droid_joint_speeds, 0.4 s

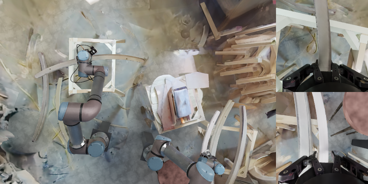R joints -7 -61 126 -154 -91 -105, 77 -711 438, 0 0 -100, -15 99 0, 58. L joints 101 -42 91 -139 -89 77, 635 488 413, 0 0 -100, 91 42 0, 45. Camera 587 156 2285, -7 -7 -100, 26 -96 5

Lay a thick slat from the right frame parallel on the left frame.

[0.23, 0.27, -0.89, 0.59, -0.23, 0.29, 0.10, 0.02, -0.22, -0.03, 0.26, 0.00, -0.06, 0.95]
